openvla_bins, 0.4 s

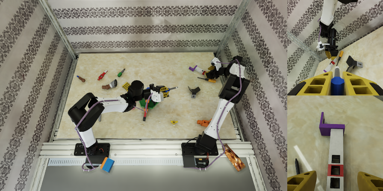R 465 -174 1138, -58 -15 80, 65 -67 36, 49. L 123 -26 870, 97 -17 17, 13 97 22, 13. Camera 966, -2 -49 -87

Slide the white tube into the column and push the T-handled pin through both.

128 128 128 128 128 128 135 128 128 128 128 128 128 0
